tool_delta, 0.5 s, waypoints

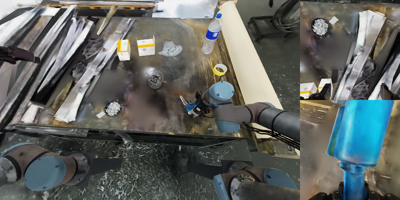R 292 694 302, 7 97 23, 27 21 -94, 36. L -462 327 324, 2 89 46, -100 1 3, 88. Camera 760, -2 90 44, 100 2 0

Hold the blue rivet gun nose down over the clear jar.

R501496492501500500464
